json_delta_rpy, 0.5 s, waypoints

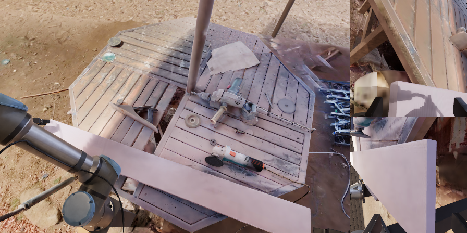R 316 -576 60, -12 85 -51, 4 -51 -86, 87. L 261 808 59, 58 -55 -60, 4 -71 70, 87. Camera 92 -41 1010, 45 21 -87, 41 -91 0

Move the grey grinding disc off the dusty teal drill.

{"right": {"position": {"x": 84.3, "y": 68.2, "z": 79.9}, "rotation": {"roll": -24.8, "pitch": -5.3, "yaw": -8.3}, "grip": 1.00}, "left": {"position": {"x": -2.3, "y": 17.6, "z": 78.0}, "rotation": {"roll": 0.5, "pitch": 0.0, "yaw": 0.0}, "grip": 1.00}}
